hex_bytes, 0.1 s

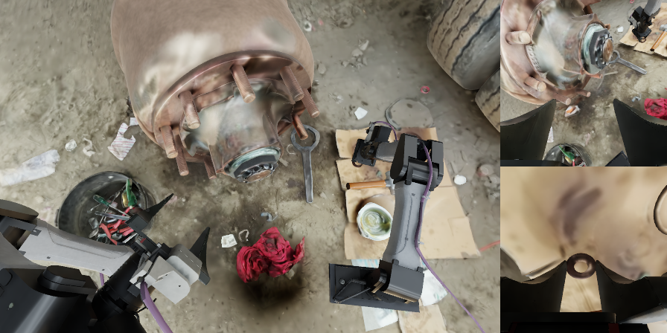R 451 1012 389, 13 91 39, 95 0 -30, 43. L -128 409 57, 55 25 79, 65 47 -60, 87. Camera 1042, -4 94 34, 100 4 0

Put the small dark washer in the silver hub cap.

8247FE74E8007E47FFFFF80080080080080080000D
